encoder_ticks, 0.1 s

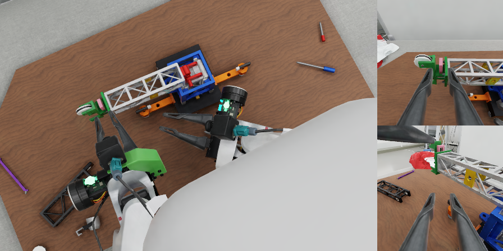R joints -18 -11 38 19 10 13 -20, 279 14 114, 65 76 0, 76 -65 1, 19. L joints -7 9 -25 -17 -3 24 26, 313 99 165, 97 -5 -25, -5 -100 0, 19. Camera 151 45 817, 15 -8 -99, -45 -89 0
1844,1920,2484,2263,2165,2191,1824,19,1964,2151,1760,1860,2013,2319,2340,19

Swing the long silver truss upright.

1844,1920,2484,2263,2165,2191,1824,19,1971,2153,1758,1852,2016,2321,2341,20
